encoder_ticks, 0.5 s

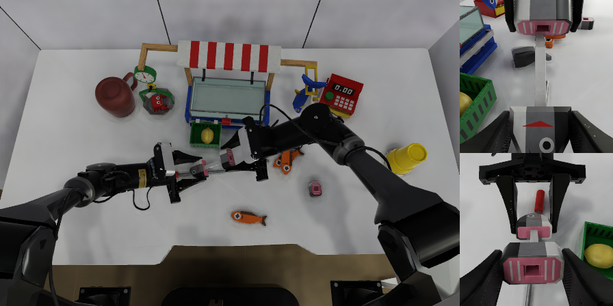R joints 20 113 -79 61 63 -113, 326 -1 110, -13 80 -59, 98 19 4, 46. L joints -8 108 -44 85 -57 -30, 315 74 53, 19 -89 -42, -98 -20 -3, 46. Camera 127 2 757, 31 -1 -95, -2 -100 0
2279,3333,1154,2739,2764,768,46,1954,3278,1542,3017,1397,1710,46

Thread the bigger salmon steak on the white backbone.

2266,3331,1151,2732,2775,766,40,1956,3280,1542,3018,1386,1713,35
